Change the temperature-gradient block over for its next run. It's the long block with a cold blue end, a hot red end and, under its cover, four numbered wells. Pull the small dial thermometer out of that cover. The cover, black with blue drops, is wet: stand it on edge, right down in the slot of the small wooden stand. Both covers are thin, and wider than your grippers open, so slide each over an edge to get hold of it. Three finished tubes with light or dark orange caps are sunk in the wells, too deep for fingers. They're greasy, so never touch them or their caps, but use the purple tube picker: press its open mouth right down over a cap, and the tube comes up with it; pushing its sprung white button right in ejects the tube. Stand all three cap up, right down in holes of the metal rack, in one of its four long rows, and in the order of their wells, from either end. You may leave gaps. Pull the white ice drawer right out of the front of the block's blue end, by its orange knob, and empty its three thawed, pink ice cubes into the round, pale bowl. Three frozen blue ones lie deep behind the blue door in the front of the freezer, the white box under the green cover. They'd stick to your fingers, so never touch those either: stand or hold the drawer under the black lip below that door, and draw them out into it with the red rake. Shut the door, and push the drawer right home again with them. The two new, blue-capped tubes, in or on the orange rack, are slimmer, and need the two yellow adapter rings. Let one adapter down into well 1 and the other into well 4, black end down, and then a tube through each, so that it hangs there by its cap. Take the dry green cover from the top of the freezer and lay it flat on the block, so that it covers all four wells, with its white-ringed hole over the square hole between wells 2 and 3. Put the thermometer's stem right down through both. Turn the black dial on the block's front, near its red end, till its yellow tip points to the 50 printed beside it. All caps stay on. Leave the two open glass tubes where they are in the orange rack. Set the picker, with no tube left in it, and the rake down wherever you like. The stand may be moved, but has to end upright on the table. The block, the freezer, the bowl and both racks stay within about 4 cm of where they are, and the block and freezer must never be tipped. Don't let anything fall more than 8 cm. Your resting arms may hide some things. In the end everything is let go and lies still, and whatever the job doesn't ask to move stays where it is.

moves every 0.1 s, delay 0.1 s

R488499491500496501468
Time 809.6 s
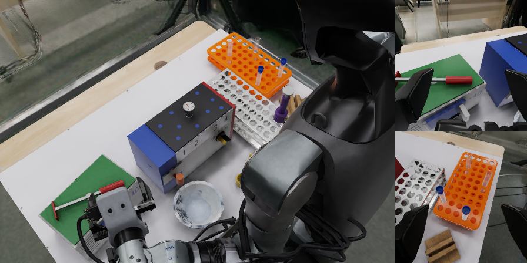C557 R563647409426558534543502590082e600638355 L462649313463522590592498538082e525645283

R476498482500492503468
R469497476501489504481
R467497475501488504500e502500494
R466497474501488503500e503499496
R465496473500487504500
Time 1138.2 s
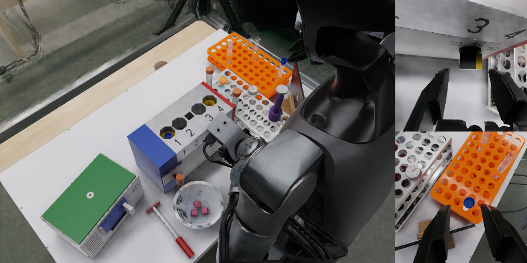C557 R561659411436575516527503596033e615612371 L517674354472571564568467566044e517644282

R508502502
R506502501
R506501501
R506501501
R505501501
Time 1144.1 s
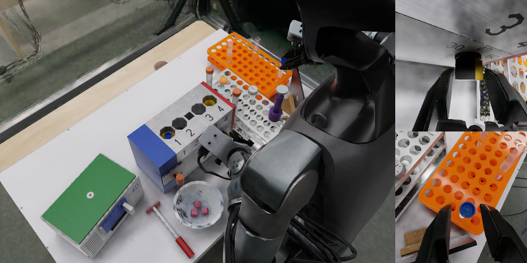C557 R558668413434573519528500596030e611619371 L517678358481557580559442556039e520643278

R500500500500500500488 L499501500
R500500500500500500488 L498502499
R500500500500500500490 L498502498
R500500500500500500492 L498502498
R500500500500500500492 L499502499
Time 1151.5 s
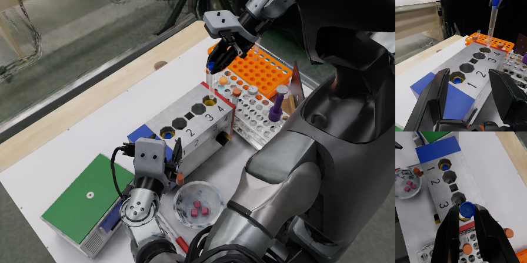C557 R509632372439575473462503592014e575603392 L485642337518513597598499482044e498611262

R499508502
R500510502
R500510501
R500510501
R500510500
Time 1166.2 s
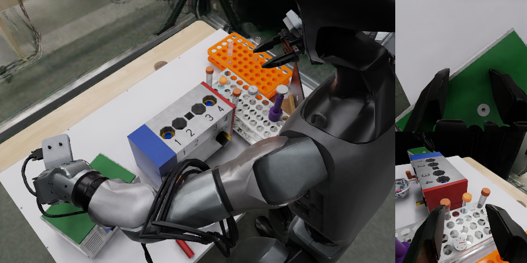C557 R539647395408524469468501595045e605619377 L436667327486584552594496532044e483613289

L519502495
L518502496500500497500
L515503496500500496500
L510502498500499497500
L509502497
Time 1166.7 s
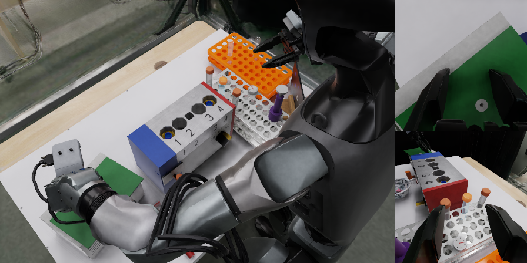C557 R539647395408524469468501595045e605619377 L441667324486584552594496532044e485612281

L510502496
L511503495
L511502495
L509502496
L506502498
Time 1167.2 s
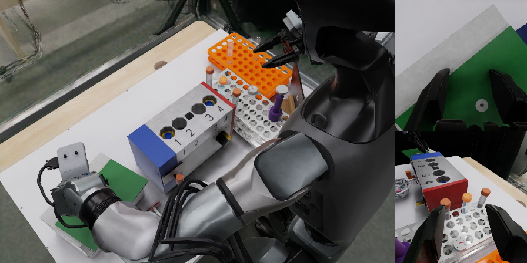C557 R539647395408524469469501595045e605619377 L444667323486584552594496533045e486611278

L504502499
L504503499
L504503499
L504503499
L504503498
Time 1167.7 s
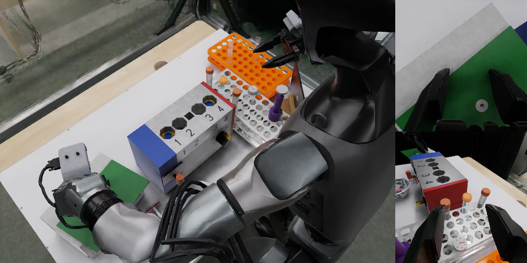C557 R539647395408524469469501595045e605619377 L445667322486584552594495533045e486610277

L503502498
L504503498
L503503498
L503503499
L503503498
L503503498
L504502499
L504503499
L503503498
L503503498
L503503498
L503503498
L503503498
L504503499
L504502499
L503502499
L503502499
L503502499
L503502499
L501492500
L500482501
L498472502501501500500
L495464505505503502500
L489473506511507505500
L486486508515510506500
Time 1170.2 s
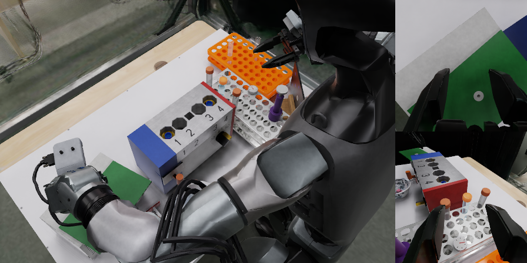C557 R539647395408524469469501595045e605619377 L446661321490584553595492531045e486607276

L482494504518512510494
L482495500518512513494
L485492495518512516488
L488491493517511518488
L494490487515510521491
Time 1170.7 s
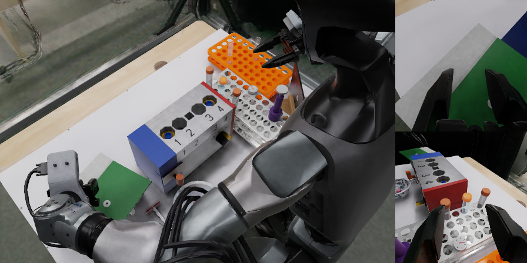C557 R539647395408524469469501595045e605619377 L442661321492568573599496514033e488611274

L500490483513508522500
L506489480511506525500
L508486481511505526500
L512485482509504527500
L513484482508502528500
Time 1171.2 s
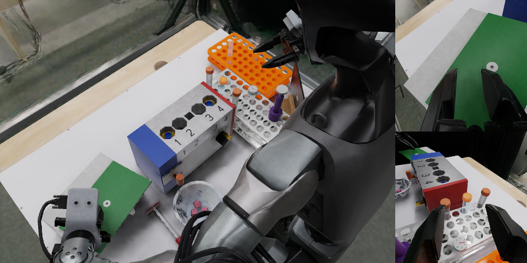C557 R539647395408524469469501595045e605619377 L447662309482555582597523506027e495614266

L516488482504502528500
L516488484503502527500
L516492485501502526500
L517495484500501525500e519503487
L516497484500500525500e521506488
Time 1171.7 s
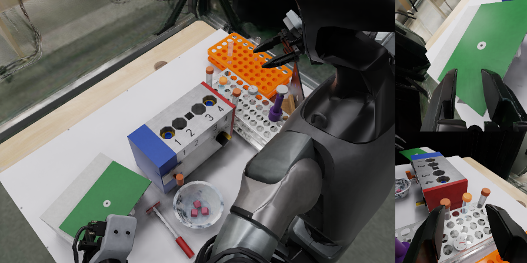C557 R539647395408524469469501595045e605619377 L455660299462543582581558507027e503612259

L515500484498500525500
L512499488497501525500
L512502488497500524500
L509504489496499524500
L507505490496499524500
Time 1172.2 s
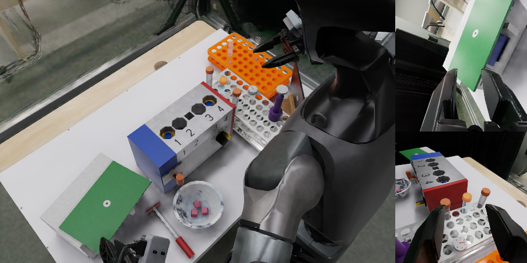C557 R539647395408524469469501595045e605619377 L461661292446529579556583507027e512616255

L506507492496499523500
L504508493496499523500
L501510493496498522500
L500510495496498520500
L503510496496499514500
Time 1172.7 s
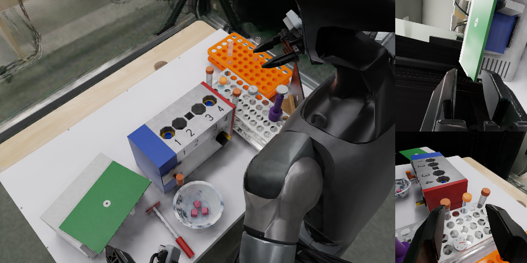C557 R539647395408524469469501595045e605619377 L462664290435511575523597505027e516624257

L503509497497499511500
L501508499498499510500
L501509500498499510500
L502510499498499510500
L503507498498500506500
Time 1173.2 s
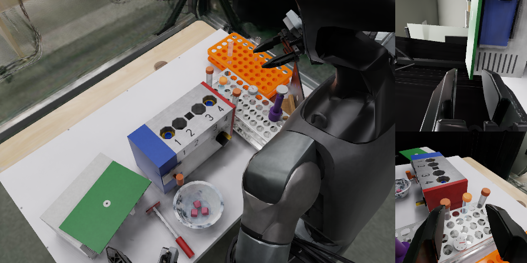C557 R539647395408524469469501595045e605619377 L461667290431500573503600503027e515630262

L504505498
L505502498
L504502499
L504502499
L504502500
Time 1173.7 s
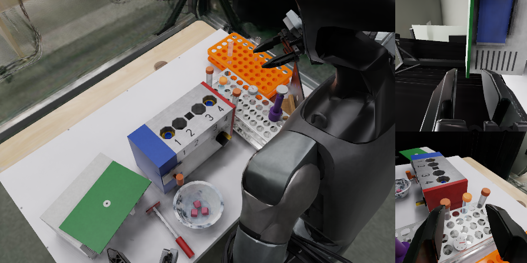C557 R539647395408524469469501595045e605619377 L461669290431498572499600501027e514631264

L504501501
L504500501
L504501501
L503501500
L503501500
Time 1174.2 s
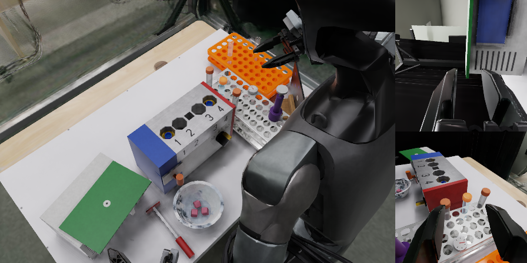C557 R539647395408524469469501595045e605619377 L461669290431498572499600501027e514631264

L503501500
L503501500
L503501500
L503501500
L503501500
L502501500
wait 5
L494499507
L489499512
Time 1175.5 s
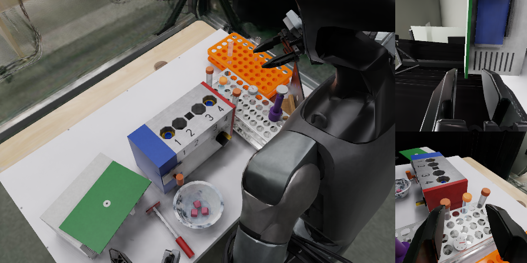C557 R539647395408524469469501595045e605619377 L462669290431499573500600501027e514631264

L488498513
L488497510
L488497508
L488497507
L491497504
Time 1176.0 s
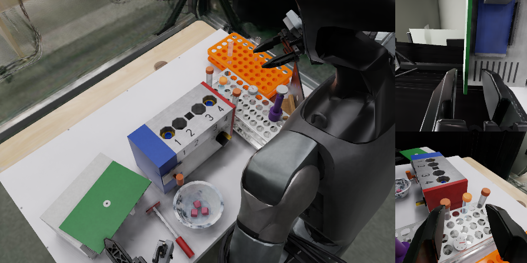C557 R539647395408524469469501595045e605619377 L458669295433500574501600501027e512632265

L492498503
L492498505
L491497506
L491498504
L493498502
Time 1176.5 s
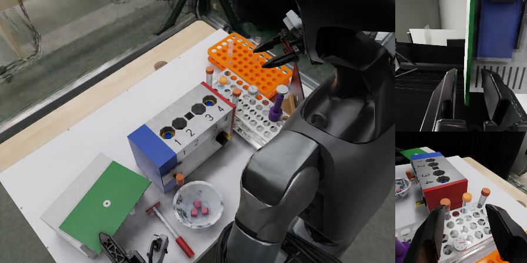C557 R539647395408524469469501595045e605619377 L456669297433500574500600501027e511633267

L495498501
L497498500
L497498500
L498498500
L498498500
L498498500
L498498500
L498498500
L498498500
L498498500
L498498500
L498498500
L498498500
L498498500
L499499501
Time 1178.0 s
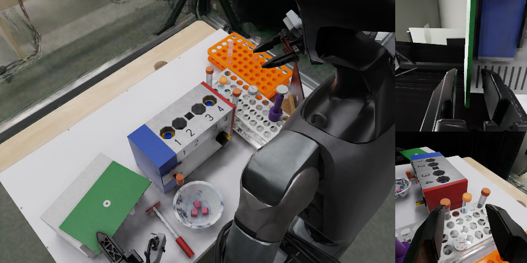C557 R539647395408524469469501595045e605619377 L455669297432500573500600500027e510633267

L499499501
hold
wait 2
L499499501500500500473
L499499500500500500473
L499499500500500500487
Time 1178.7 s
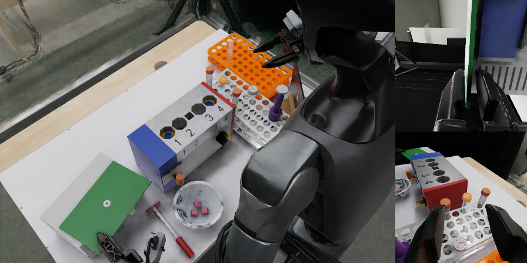C557 R539647395408524469469501595045e605619377 L454669298432499573500600501008e510633267

L500502499
L500502499
L500502499
L501487499
L502473500
L514457509506504497497
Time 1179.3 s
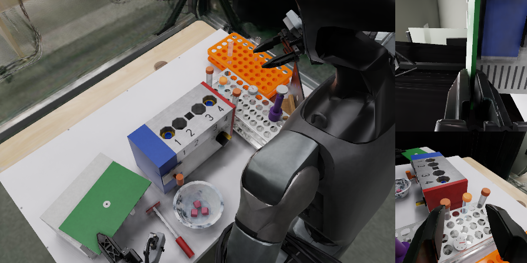C557 R539647395408524469469501595045e605619377 L455668297432502573502600498004e512631265

L522446521514507496497
L528454527514509497497
L529464528511509498497
L529472527508508500497
L519481517505504500497
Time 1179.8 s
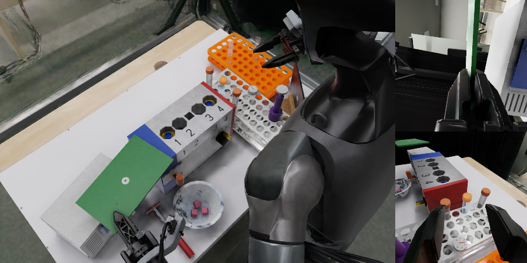C557 R539647395408524469469501595045e605619377 L466652304440498580509599509004e521622255

L519488518503504502497
L524493522501504503497
L533496527500506504497
L525497520500505503497
L523500521498505503497
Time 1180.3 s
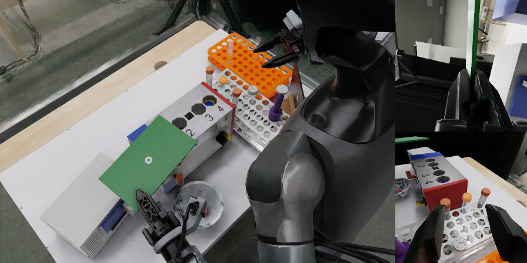C557 R539647395408524469469501595045e605619377 L476649313445494583508599512004e528622254

L526504524497505503497
L532505530497505504497
L523502523498504504497
L522502524497504504497
L524503528497504504497
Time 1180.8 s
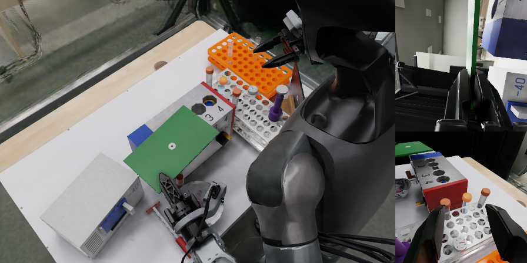C557 R539647395408524469469501595045e605619377 L485651322450497586506600507004e532626257

L527503532497504504497
L521501525498504504497
L518499522499504503497
L516498520500503502497
L516496520500502501497
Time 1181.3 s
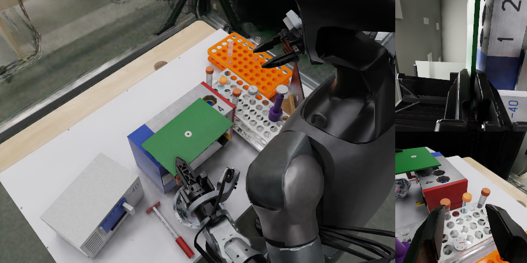C557 R539647395408524469469501595045e605619377 L492653332453499588502600502004e536630260

L514496517500502501497
L511495515501502502497
L510495513501502502497
L509495511
L509495510
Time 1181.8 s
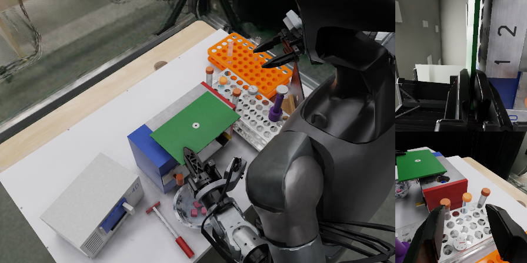C557 R539647395408524469469501595045e605619377 L496654338455501589501600500004e538632263

L508494511502502501497
L508494511
L507494508
L505494505
L504494504
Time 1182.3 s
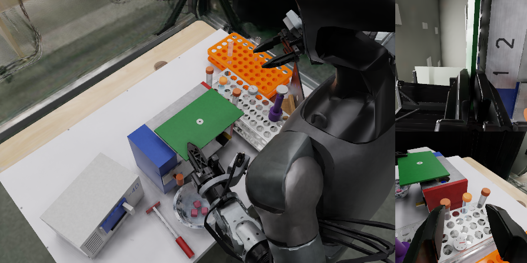C557 R539647395408524469469501595045e605619377 L498654340456501590501600499004e538634265

L504494504
L504494504
L504494504
L504494504
L504494503
L503494503
L503494503
L503494503
L504494503
L504494503
L503494503
L502495502
L502496502
L503496502
L502496502
L502496502
L502496502
L503496502
L502496502
L502496502
L502496502
L502497502
L502497501
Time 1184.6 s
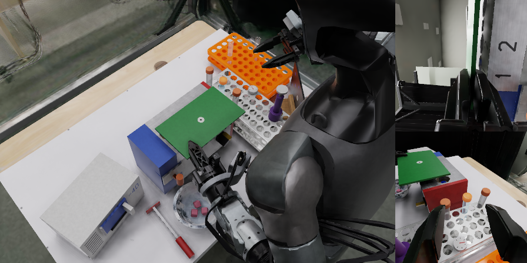C557 R539647395408524469469501595045e605619377 L498653341456500590501600500004e538634265

L502497501
L502497501
L501502501
L501506500500500500497
L501509500
L502509500
L502508501
L502506501
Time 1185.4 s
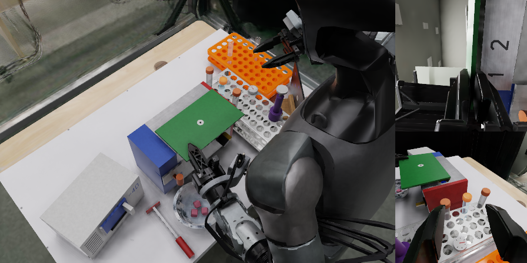C557 R539647395408524469469501595045e605619377 L498656341456500590501600500004e538634266

L502505501
L502505501
L503504501
L503502501
L503501501
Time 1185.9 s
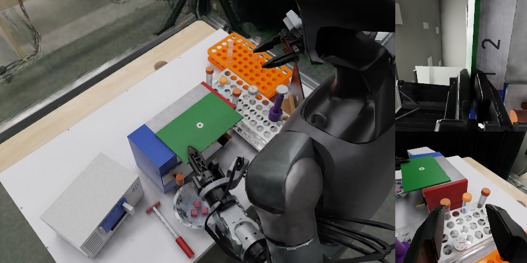C557 R539647395408524469469501595045e605619377 L498658341455500589500600500004e538635266

L503501501
L503500502
L503501501
L503500501
L503500501
L503501501
L503501501
L502500501
L503500501
L503500501
L502500501
L502500501
L503501501
L503501501
L502500501
L503500501
L503501501
L503500501
L502500501
L502500502
L503500501
L503501501
L503501501499500500519
L503500501499500500519
L502500501499500500514
L502500501
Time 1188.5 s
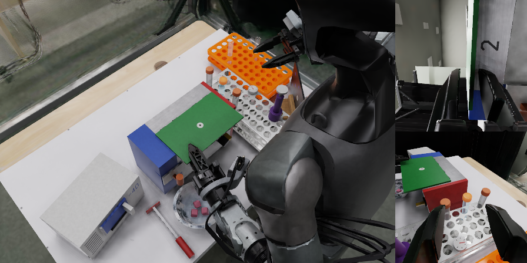C557 R539647395408524469469501595045e605619377 L498658341455500590500600500020e538635266

L502501501
L502500501
L502500501
L509500489
L515500477
L519499478499505500500
L518497488498510500500
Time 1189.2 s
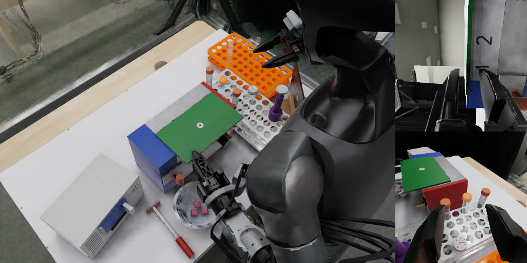C557 R539647395408524469469501595045e605619377 L501659336455502589501600499022e539632264

L519497501497517499500
L519498508495519498500
L518500512494521498478
L516499513494520497478
L515499512494519497491
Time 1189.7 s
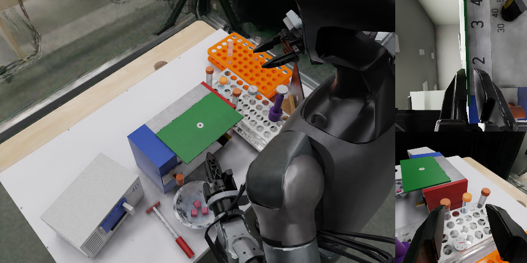C557 R539647395408524469469501595045e605619377 L508658337481509598499600491005e532629259

L512499511494516497500
L510499509495513498500
L505499505497508498500
L504499504498507498500
L504499505498507498500
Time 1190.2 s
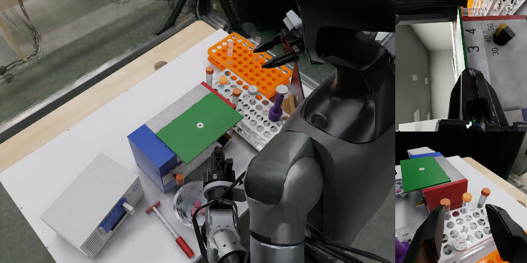C557 R539647395408524469469501595045e605619377 L513658341503516599499599484000e523629259

L505500506497509499500
L506501506496509498500
L506501505497507498500
L504501502498504498500
L502501500
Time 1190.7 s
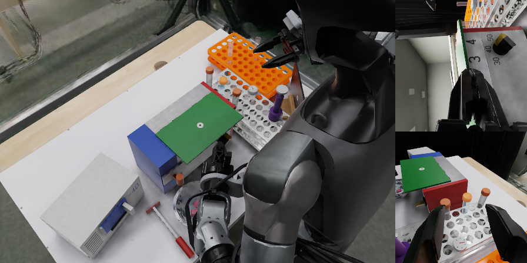C557 R539647395408524469469501595045e605619377 L514658343515519597497598481000e518629261

hold
hold
hold
L497502501500501499500
L495502502500502500500
